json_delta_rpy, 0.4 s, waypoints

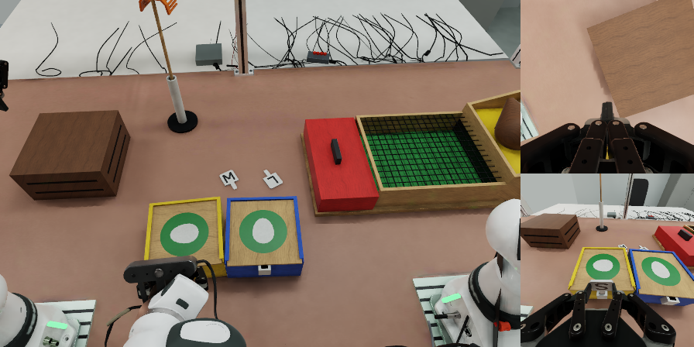R 98 171 150, 77 3 -64, 4 -100 1, 47. L 405 543 372, 4 8 -100, 94 -35 1, 0. Camera -195 7 869, 60 -4 -80, -7 -100 0

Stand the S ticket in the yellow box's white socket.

{"right": {"position": {"x": 6.2, "y": 2.2, "z": -5.3}, "rotation": {"roll": -0.4, "pitch": 0.4, "yaw": 0.3}, "grip": 0.08}, "left": {"rotation": {"roll": 0.0, "pitch": 0.0, "yaw": -0.1}}}
